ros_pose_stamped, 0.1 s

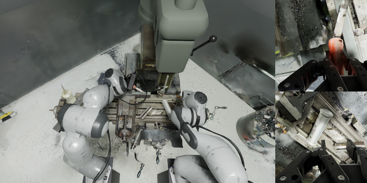R 368 -255 262, 23 9 -97, -68 73 -9, 43. L 605 91 196, 30 -37 -88, -88 26 -40, 26. Camera -86 24 1263, 51 1 -86, 3 -100 1
right_pose: {position: {x: 0.3682, y: -0.2551, z: 0.2616}, orientation: {x: -0.367, y: 0.922, z: 0.000, w: 0.126}}
right_gripper: {position: 0.0430}
left_pose: {position: {x: 0.6051, y: 0.0915, z: 0.1964}, orientation: {x: -0.559, y: 0.792, z: -0.243, w: 0.018}}
left_gripper: {position: 0.0263}

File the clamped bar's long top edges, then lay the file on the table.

right_pose: {position: {x: 0.3682, y: -0.2551, z: 0.2616}, orientation: {x: -0.367, y: 0.922, z: 0.001, w: 0.126}}
right_gripper: {position: 0.0435}
left_pose: {position: {x: 0.6024, y: 0.1230, z: 0.1988}, orientation: {x: -0.601, y: 0.771, z: -0.212, w: -0.010}}
left_gripper: {position: 0.0002}
